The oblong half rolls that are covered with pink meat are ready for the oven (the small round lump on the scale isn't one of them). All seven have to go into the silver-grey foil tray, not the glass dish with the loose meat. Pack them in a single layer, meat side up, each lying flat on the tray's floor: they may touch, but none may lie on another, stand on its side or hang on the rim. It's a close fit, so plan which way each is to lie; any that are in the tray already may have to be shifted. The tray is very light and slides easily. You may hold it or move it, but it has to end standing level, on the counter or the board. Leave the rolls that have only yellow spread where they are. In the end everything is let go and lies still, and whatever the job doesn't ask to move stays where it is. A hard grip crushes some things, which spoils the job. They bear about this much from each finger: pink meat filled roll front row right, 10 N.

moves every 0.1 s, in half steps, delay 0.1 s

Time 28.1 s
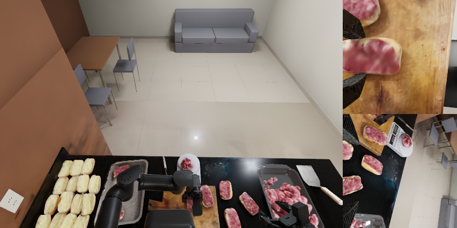C545 R606732325472560575594501535094e589741229 L526790343499600500400499497059e443708333

L503466504501500498506
L502472501
L502472501
L501470503
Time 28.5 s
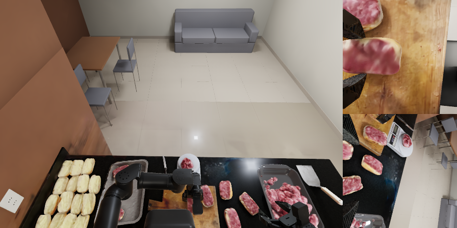C545 R606732325472560575594501535094e589741229 L526784343499600500400499497059e442705334

L503466504
L503466504
L504472502
L502484501
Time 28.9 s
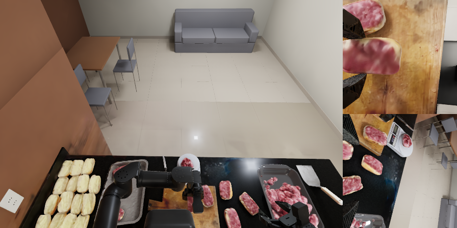C545 R606732325472560575594501535094e589741229 L526779343499600500400499497059e441703334

L502492501
L501496503
L501496503
hold
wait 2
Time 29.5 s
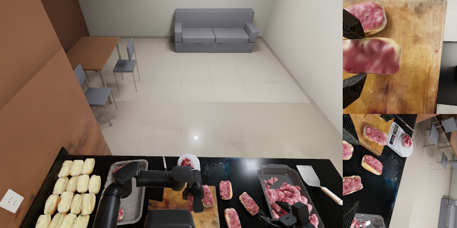C545 R606732325472560575594501535094e589741229 L526777344500600500400500497059e441703334

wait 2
L493502505500498500500e495500502
L473504517499492502500e478498502
L445508534501486503500e458494502
L416514550503480504500e436490501
